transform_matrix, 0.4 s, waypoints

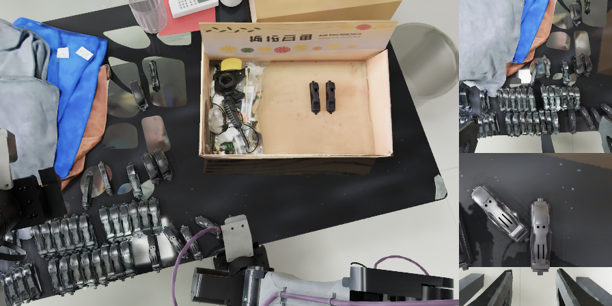R 151 -21 60, 49 3 -87, 4 -100 0, 33. L 282 275 364, 48 -1 -88, 1 -100 1, 90. Camera 96 5 1005, 27 -6 -96, -21 -98 0
right matrix: 0.872 0.043 0.488 0.151 0.035 -0.999 0.025 -0.021 0.488 -0.005 -0.873 0.060; gripper: 0.033
left matrix: 0.877 0.007 0.480 0.282 0.011 -1.000 -0.007 0.275 0.480 0.011 -0.877 0.364; gripper: 0.090

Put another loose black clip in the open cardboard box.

right matrix: 0.868 0.028 0.496 0.162 0.025 -1.000 0.012 -0.025 0.496 0.002 -0.868 0.019
left matrix: 0.877 0.007 0.481 0.282 0.012 -1.000 -0.007 0.275 0.481 0.011 -0.877 0.364
